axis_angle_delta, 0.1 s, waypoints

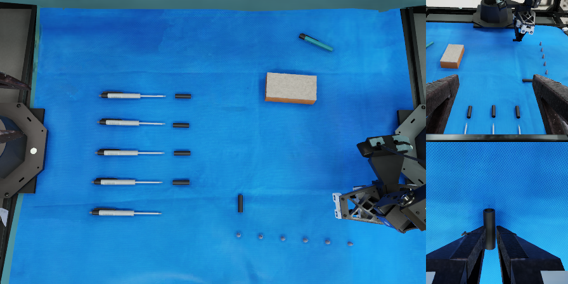R -99 -284 14, 18 2 -98, 12 -99 1, 8. L -5 286 289, -2 -100 -6, -100 1 4, 63. Camera -167 20 769, 24 -1 -97, 0 -100 1

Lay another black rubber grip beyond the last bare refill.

right position: -0.2 0.2 2.3; rotation: 0.21 0.64 0.74 0.9; gripper: 0.0
left position: 0.1 0.0 0.0; rotation: 0.39 -0.91 -0.17 0.3
